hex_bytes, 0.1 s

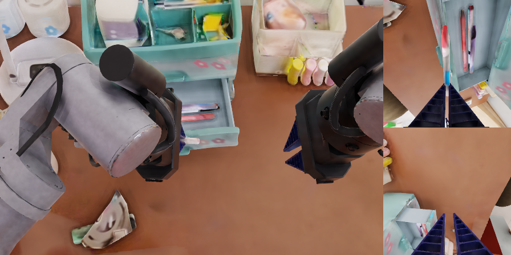R 146 714 302, -19 97 15, 10 17 -98, 17. L -17 710 324, 23 92 31, 5 -33 94, 7. Camera 859, 0 90 44, 100 0 0

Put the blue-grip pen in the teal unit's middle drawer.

800800800800800800D9381789F8AC79380B7A5FFF
